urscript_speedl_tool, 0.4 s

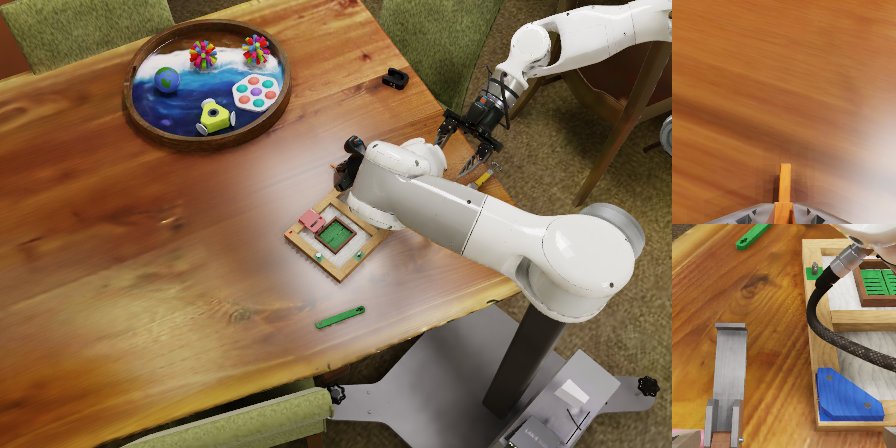R 239 1082 793, -58 53 -62, -73 0 68, 63. L 5 1189 861, -54 68 50, 67 0 74, 6. Camera 1204, 0 86 51, 100 0 0

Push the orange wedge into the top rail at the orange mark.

speedl(in_tool([0.000, 0.000, 0.000, 0.00, 0.00, 0.00]), a=5) # right
rq_move(56) # right
speedl(in_tool([0.071, -0.041, -0.076, 0.06, 0.01, 0.13]), a=5) # left
rq_move(255) # left
